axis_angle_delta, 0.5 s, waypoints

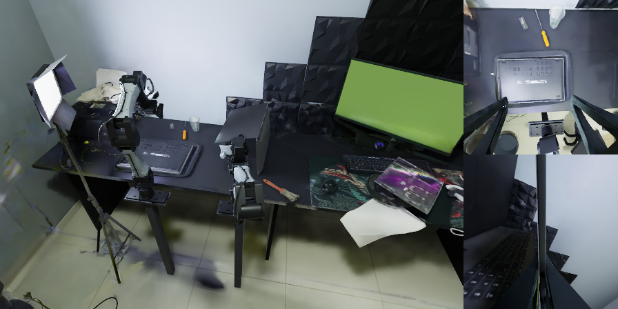R 283 -182 217, 100 8 -1, -2 35 94, 6. L 273 269 297, 43 -3 -90, -1 -100 2, 98. Camera -744 -327 959, 76 14 -64, 18 -98 0

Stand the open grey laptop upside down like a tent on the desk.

right position: -0.1 1.3 -0.6; rotation: -0.89 0.24 0.40 3.5; gripper: 0.0
left position: 0.0 0.0 0.0
